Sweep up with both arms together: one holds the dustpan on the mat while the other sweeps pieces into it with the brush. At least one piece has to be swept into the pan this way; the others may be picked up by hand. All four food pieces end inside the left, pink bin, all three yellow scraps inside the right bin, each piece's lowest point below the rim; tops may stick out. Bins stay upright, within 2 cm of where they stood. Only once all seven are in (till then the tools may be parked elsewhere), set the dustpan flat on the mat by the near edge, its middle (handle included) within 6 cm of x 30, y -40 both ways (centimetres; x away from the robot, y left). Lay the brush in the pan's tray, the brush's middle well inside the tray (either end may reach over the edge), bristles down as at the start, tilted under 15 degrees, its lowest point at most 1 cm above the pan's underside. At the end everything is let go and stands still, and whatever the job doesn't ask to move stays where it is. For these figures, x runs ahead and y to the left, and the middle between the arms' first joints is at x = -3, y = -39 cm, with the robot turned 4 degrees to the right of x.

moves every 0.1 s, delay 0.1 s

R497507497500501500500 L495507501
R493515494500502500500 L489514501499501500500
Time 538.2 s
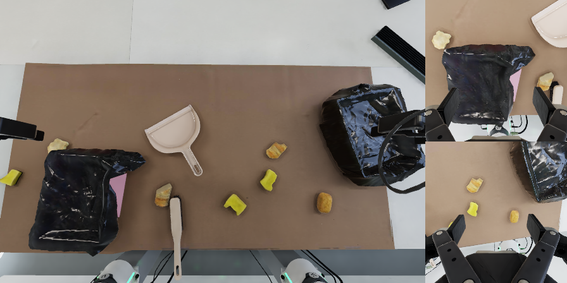C582 R596594267503600501598497483088e601553149 L396600265499600499600501499088e399555149

R483535487500506500500 L474533503497502500500
R474553479500509501500 L460549506495504500500
R466568469501511501500 L446565508494505500500
R462577460501512501500 L440574509493506500500
R460580455502513502500 L438578509493506501500
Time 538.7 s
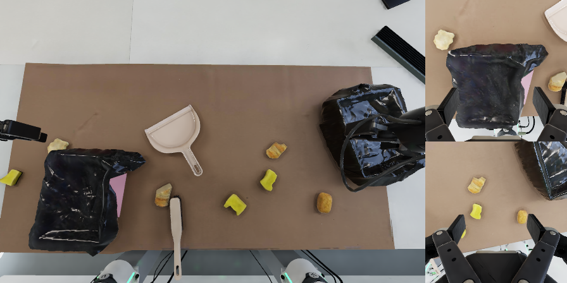C582 R586616263503600499596497473088e600552145 L381620267500600491600499495088e396557155

R460580452502514502500 L438578508493507501500
R461579452502514502500 L438576508493507502500
R462578454502515502500 L438574507493507502500
R463578456502515502500 L438573508493507503500
R463577458502515502500 L437573508493507503500
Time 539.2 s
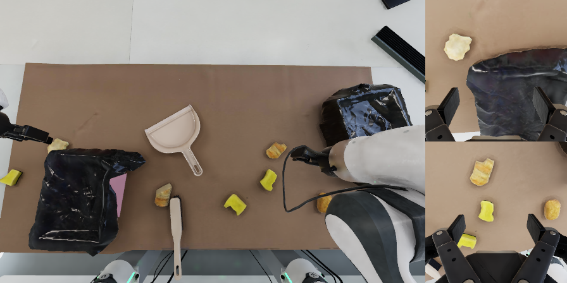C582 R570648249502600498590497457088e598551138 L359649269499598481599498488088e391562168

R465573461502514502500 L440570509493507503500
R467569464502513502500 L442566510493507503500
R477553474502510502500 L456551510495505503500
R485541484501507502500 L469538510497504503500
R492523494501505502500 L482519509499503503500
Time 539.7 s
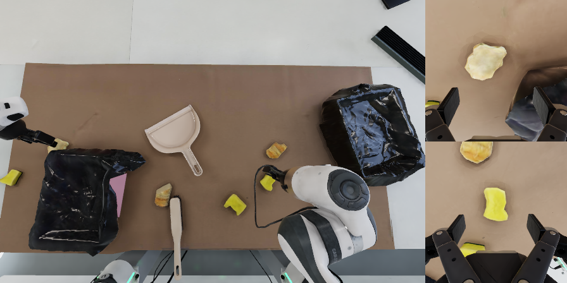C582 R561670238502600500585498447088e597551138 L344672270498597474599498484088e386569179

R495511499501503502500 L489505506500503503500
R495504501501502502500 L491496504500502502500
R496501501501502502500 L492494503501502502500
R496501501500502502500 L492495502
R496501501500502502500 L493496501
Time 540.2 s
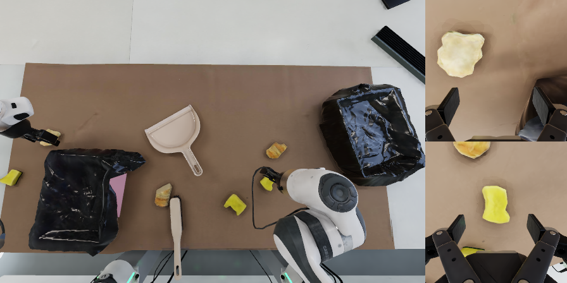C582 R561672238501600500584499446088e596551139 L342674272497597474598499482088e385572182

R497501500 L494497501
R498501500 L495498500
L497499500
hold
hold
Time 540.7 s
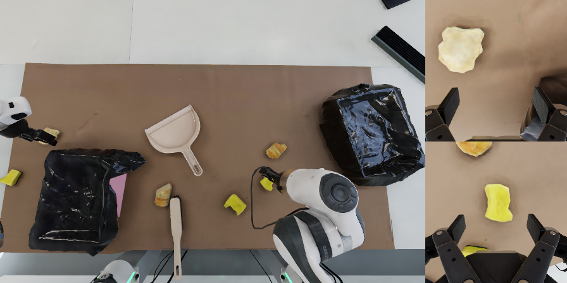C582 R560672238500600500584500445088e596551139 L341673272495597475598500481088e385572182

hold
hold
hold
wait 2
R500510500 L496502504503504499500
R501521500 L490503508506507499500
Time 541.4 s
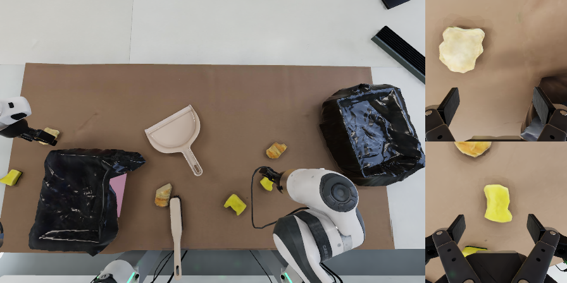C582 R560673238500600500583500445088e596552141 L341673273495597475598500480088e385572181

R501533499 L479507515513514496500
R501540499 L470511520519520493500
R502539499 L473511517518518492500
R502535501 L481509512515514491500
R502525502 L495513506510508492500
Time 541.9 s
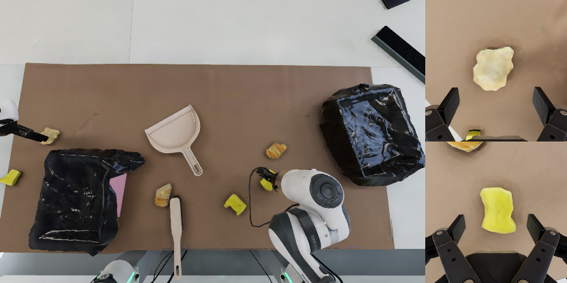C582 R560686237498600499583501444088e595552146 L328676280495600494591503459088e382572181

R503516502 L507519504506504494500
R503508502 L513528502503501495500
R504502502502499497500 L514534502502499495500
R504499502502499497500 L512535503502499495500
R504499502501499497500 L509533503502498496500
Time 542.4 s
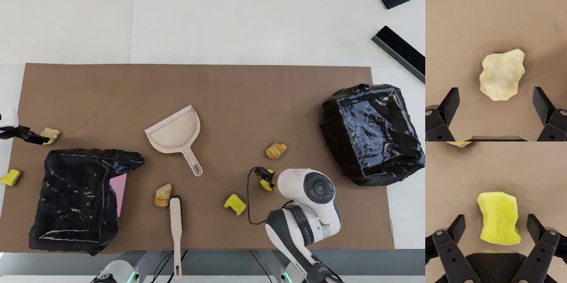C582 R559690237498600499583501444088e595553151 L327683280496600498589502455088e380573181

R505499501501498497500 L508525503502498496500
R505499501501498497500 L508518502502498496500
R504499501501499498460 L509510502502498496460
R503499500501500499460 L509505502502498496460
R502499500500500499460 L509503502502498495460
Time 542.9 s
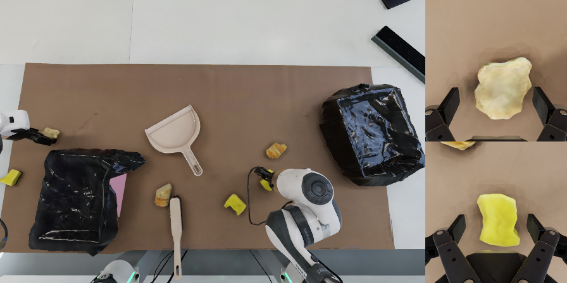C582 R560690238500600500583500445065e595553151 L327689280496600498589503455062e379575183

R502499500500500499460 L509503502502498495460
R501499500500500500460 L509503502502498496460
R500499499500500500460 L508503502502498496460
R501488500500500500463 L507493501501499496460
R501477500500500500463 L505483500501499497460
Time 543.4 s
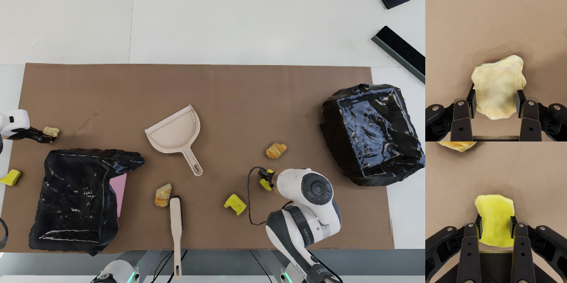C582 R560690238500600500583500445038e595553150 L329689281499600499590501456046e379574182

R516457504500502500463 L504459498500500498460
R530439507500504500490 L504435497
R554436514500507501490 L516417488499499499490
R572440519500508502490 L528409480499498499490
R583450521500509503490 L548426465499495500490
